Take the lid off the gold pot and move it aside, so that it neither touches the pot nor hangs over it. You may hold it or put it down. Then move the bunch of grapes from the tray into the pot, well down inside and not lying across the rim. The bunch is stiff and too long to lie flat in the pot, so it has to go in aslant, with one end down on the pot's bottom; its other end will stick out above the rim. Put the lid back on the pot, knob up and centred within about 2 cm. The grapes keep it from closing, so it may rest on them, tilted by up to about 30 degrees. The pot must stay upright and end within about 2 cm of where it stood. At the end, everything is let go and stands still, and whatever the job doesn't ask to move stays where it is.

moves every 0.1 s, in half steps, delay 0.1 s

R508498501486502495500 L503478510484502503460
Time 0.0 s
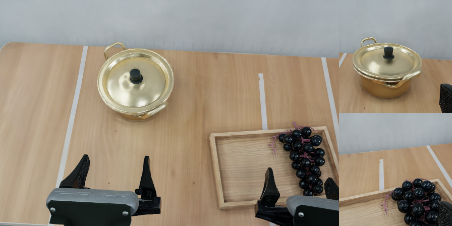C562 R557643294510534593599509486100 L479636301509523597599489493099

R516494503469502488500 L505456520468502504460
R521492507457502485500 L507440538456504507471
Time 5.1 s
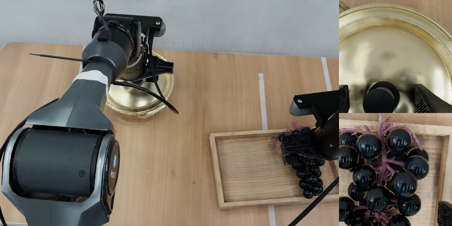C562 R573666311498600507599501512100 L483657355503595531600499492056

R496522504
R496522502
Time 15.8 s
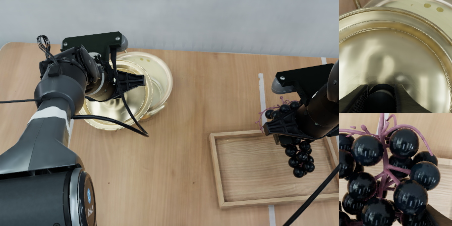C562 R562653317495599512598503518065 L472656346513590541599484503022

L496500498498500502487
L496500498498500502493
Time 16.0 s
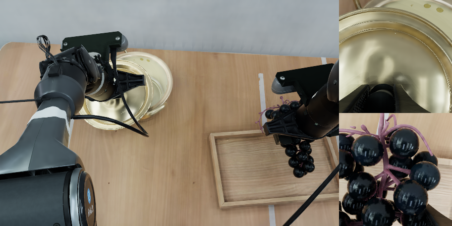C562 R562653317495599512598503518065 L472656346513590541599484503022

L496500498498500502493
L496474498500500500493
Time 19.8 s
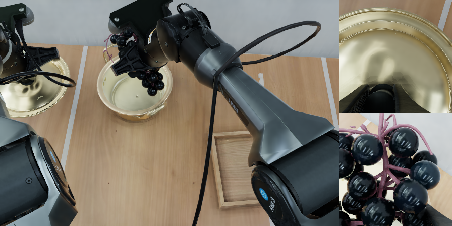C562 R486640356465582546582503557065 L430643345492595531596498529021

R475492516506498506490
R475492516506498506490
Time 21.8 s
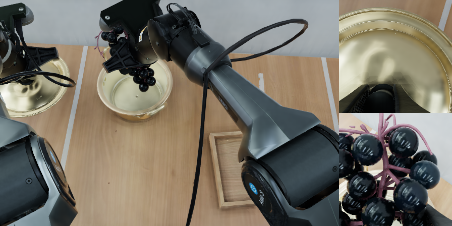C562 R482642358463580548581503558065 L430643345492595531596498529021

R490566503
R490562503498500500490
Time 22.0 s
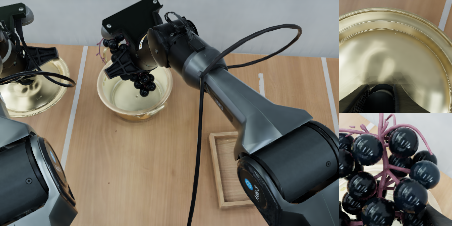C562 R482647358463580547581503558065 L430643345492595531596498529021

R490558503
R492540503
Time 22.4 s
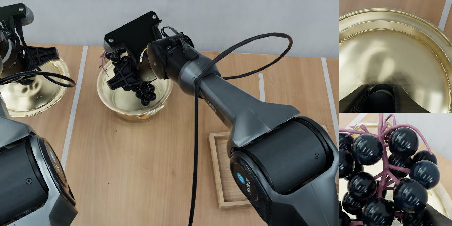C562 R482656358464581546581503558065 L429643345492595531596498529021

R494528500
R496528500498502502490
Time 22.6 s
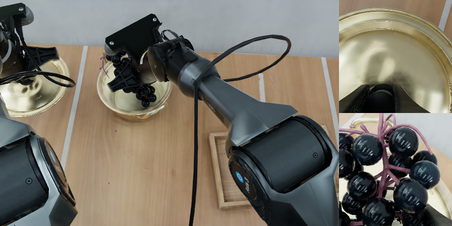C562 R482658358464581546581503558065 L429643345492595531596498529021

R496524500
R496522500
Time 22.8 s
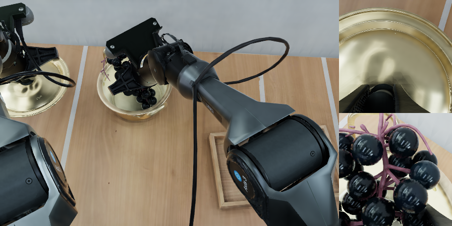C562 R482660357465582545581503558065 L429643345492595531596498529021

R496520502498500502490
R496520502
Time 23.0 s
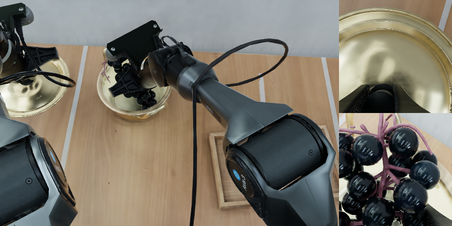C562 R482662357465582545581503558065 L429643345492595531596498529021

R496518502
R496514502
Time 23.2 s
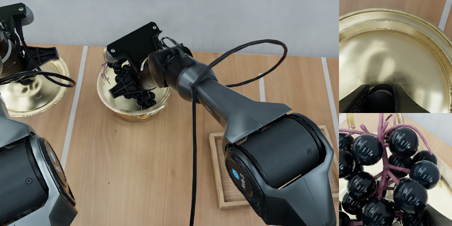C562 R482662357464582545581504559065 L429643345492595531596498529021

R498512502
R498512500
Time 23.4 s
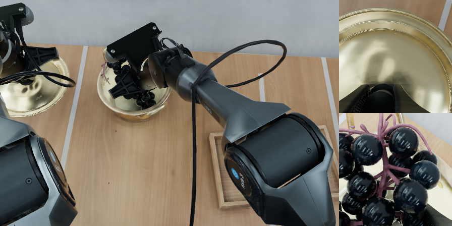C562 R482663357464582545581504559065 L429643345492595531596499529021

R496510500
R496510500
R498510500
R498510500
R498510502
R498510502
R498510500
R498510500
R498510500
R498510502
R498510500498502500521
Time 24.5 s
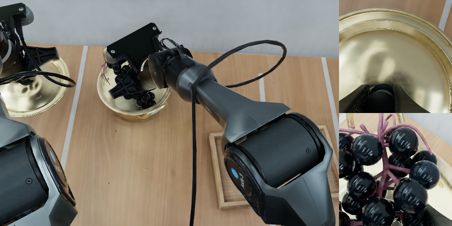C562 R482663357464582545581504559065 L429643345492595531596499529021

R498510500498502500521
R498510500498502500513
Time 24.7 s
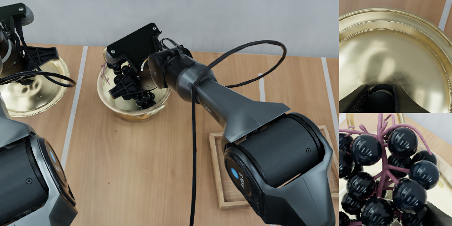C562 R482663357464582545581504559077 L429643345492595531596499529021

R498508502
R498508502
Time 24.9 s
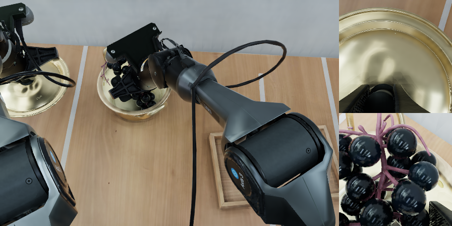C562 R482663357464582545581504558084 L429643345492595531596499529021

R498508502
R504478496
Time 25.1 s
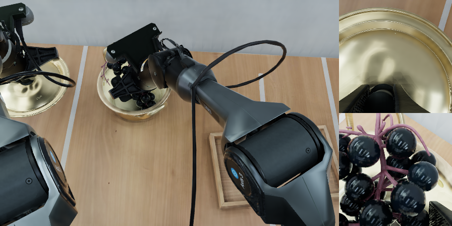C562 R482663357464582545581504558084 L429643345492595531596499529021

R509450489
R515412481
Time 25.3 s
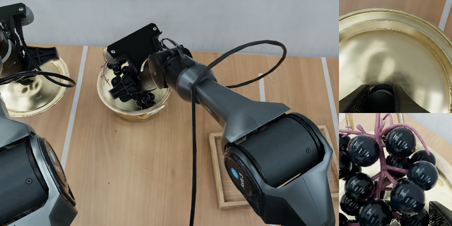C562 R482662357464582544581504558084 L429643345492595531596499529021

R516384479
R538390465506498504500
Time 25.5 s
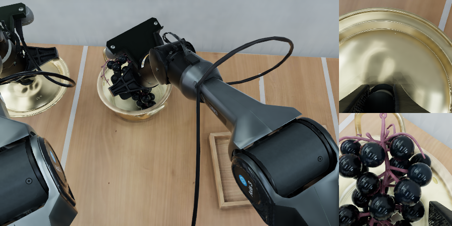C562 R483655355464582544581504559084 L429643345492595531596499529021

R559408452511496507500
R574446446513496509500
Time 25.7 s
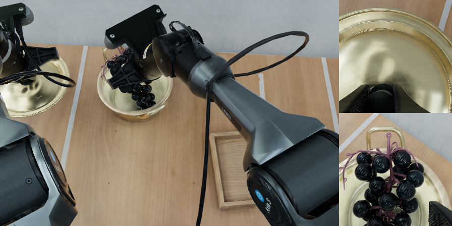C562 R485645352463581546580503560084 L429643345492595531596499529021

R576476448513496509500
R567488457515496511500
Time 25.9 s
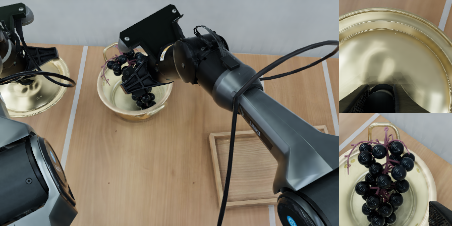C562 R492641347460578548579503561084 L429643345492595531596499529021

R565488461517494511500
R565486461517494511500
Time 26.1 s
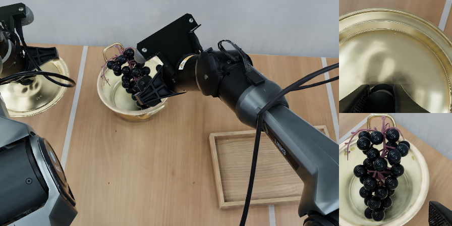C562 R497640342457576549578503563084 L429643345492595531596499529021

R562484465517496511500
R544488477513498509500
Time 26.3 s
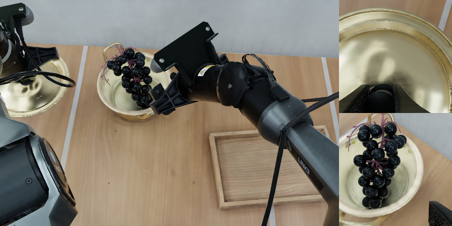C562 R503639339454572552576502565084 L429643345492595531596499529021

R537490483511498507500
R533492484509498507500
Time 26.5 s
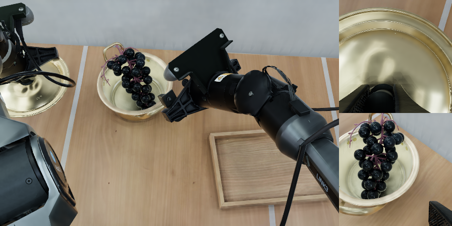C562 R506638336452569553575502566084 L429643345492595531596499529021

R533494484508500505500
R527496482506498506500
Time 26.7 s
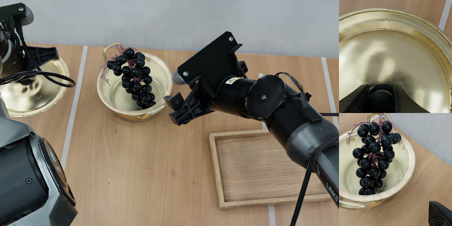C562 R509637335451567555575501566084 L429643345492595531596499529021

R521498484502498506500
R517498487
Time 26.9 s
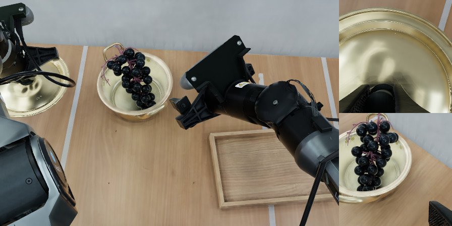C562 R512637334450565557575500566084 L429643345492595531596499529021

R513498487500498506500
R513500487
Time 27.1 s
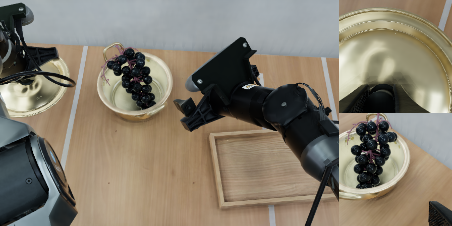C562 R513636333449564557575499567084 L429643345492595531596499529021

R511500485500498506500
R509500487
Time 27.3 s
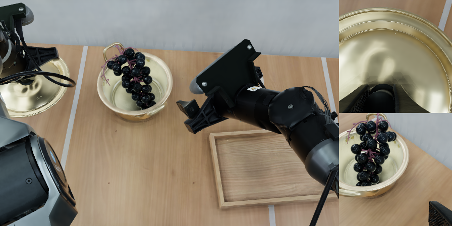C562 R514636332449564558575499567084 L429643345492595531596499529021

R505500492
R502500494
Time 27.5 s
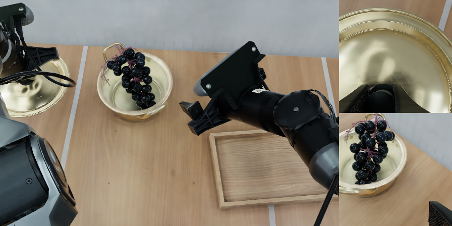C562 R516636332449563559575499567084 L429643345492595531596499529021

R498500496
R498500496
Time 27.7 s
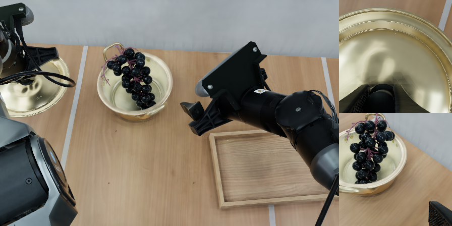C562 R516636332449563559574499567084 L429643345492595531596499529021

R498502496
R498502496
R498502496
R498502496
R498500496
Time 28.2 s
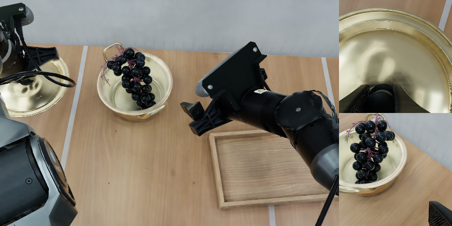C562 R516636332448563558574499567084 L429643345492595531596499529021

hold
hold
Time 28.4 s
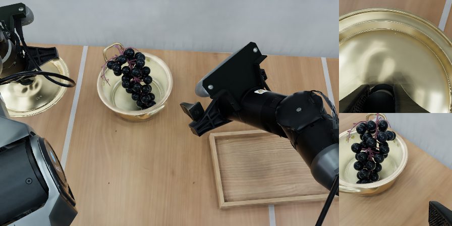C562 R516636331448563558574500567084 L429643345492595531596499529021

hold
hold
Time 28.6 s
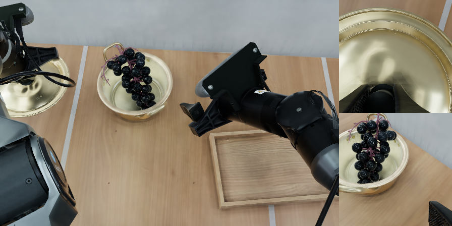C562 R516636331448563558574500567084 L429643345492595531596499529021

L531500506504506502490
L559498512508512503490
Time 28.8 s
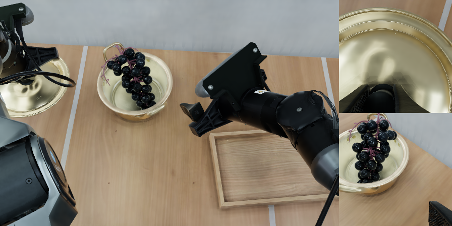C562 R516636331448563558574500567084 L430643345492595531596499529021

L575500515510514505490
L586500518510516503490
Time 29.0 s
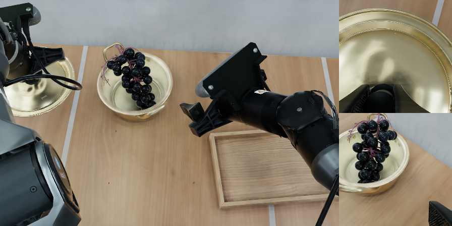C562 R516636331448563558574500567084 L434642346492594534597499525021

L588500518510516503490
L582500518510516503490
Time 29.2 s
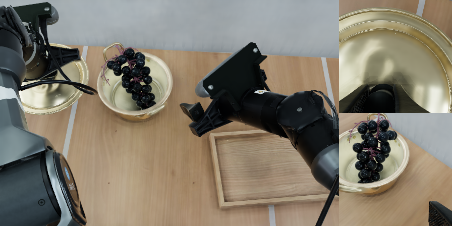C562 R516636331447563558574501567084 L441642347493593536598500521021

L584500518512516505490
L586502518512516505490
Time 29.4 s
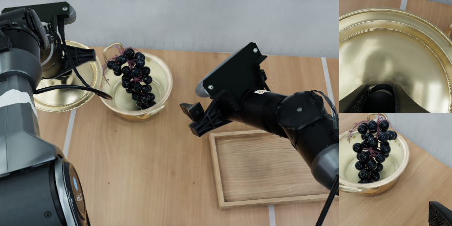C562 R516636331447563558574501567084 L448642348494592539599500516021

L581500516512514503490
L583500516512514503490
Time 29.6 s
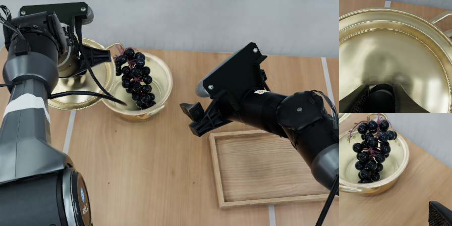C562 R516636331447563558574501567084 L455641350494590542599501511021

L586500518512514503490
L584500518512514503490
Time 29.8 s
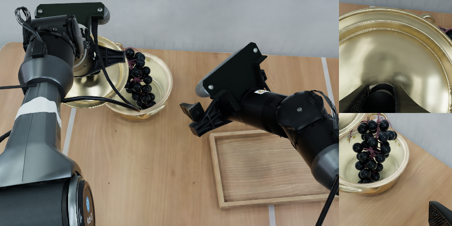C562 R516636331447563558574501567084 L461641351495589545600502507021

L584506518512516503490
L581512516512516503490
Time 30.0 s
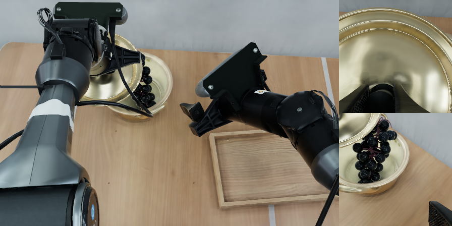C562 R516636331447563558574501567084 L468641352496588548600503502021

L575514515510514503490
L553512510508510503490
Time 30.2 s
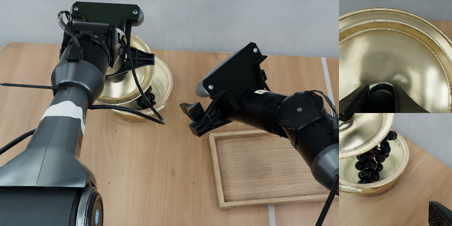C562 R516636331447563558574501567084 L475642353498586551600504498021

L531524508504504502490
L518538505
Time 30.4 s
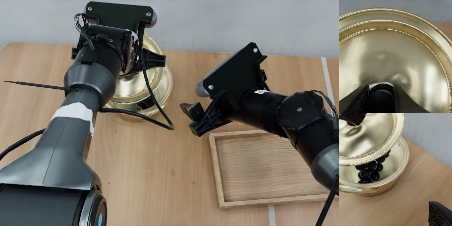C562 R516636331447563558574501567084 L479642354498585553600505495021

L514544503500502500490
L514544503
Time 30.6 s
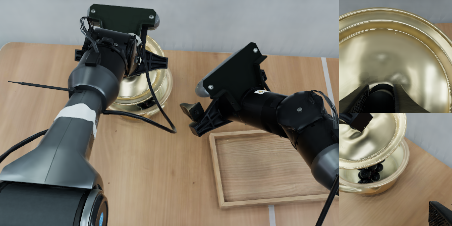C562 R516636331447563558574501567084 L479644354498585553600505495021

L512538503
L510532503
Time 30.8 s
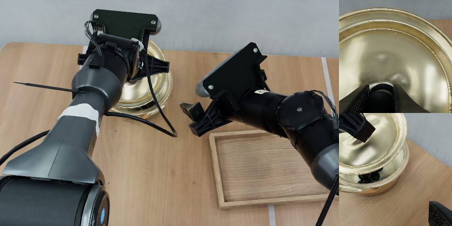C562 R516636331447563558574501567084 L480647354498585553600506495021

L510530503
L510530501502502500490
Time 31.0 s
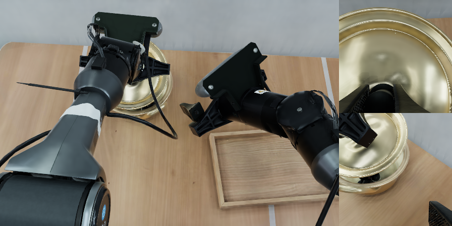C562 R516636331447563558574501567084 L480648355498585553600506495021

L512530501
L510526501
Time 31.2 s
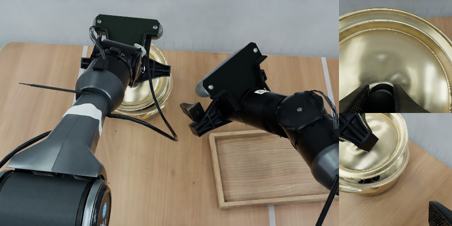C562 R516636331447563558574501567084 L480650355498584554600506494021

L508520501
L508516501
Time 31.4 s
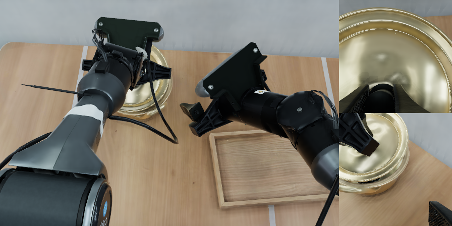C562 R516636331447563558574501567084 L481651355498584554600506494021

L508514499
L508514499
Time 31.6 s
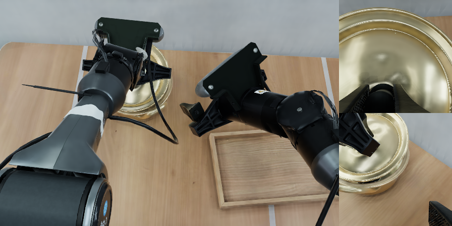C562 R516636331447563558574501567084 L481651355498584555600506494021

L508514499
L506514500
